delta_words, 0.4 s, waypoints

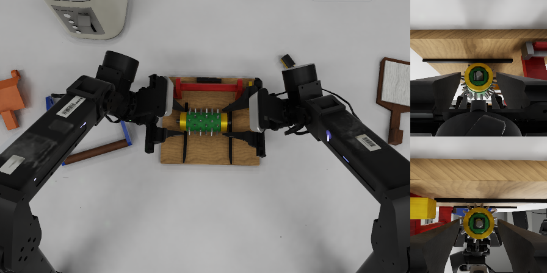R 54 711 208, -86 50 0, 0 1 -100, 53. L -56 711 210, 71 71 -2, 3 0 100, 53. Camera 759, 0 97 24, 100 0 0

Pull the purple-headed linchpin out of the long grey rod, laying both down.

R right 28 up 20 near 1 tipaway 0 open 1 L left 27 up 25 away 1 tipaway 1 open 1
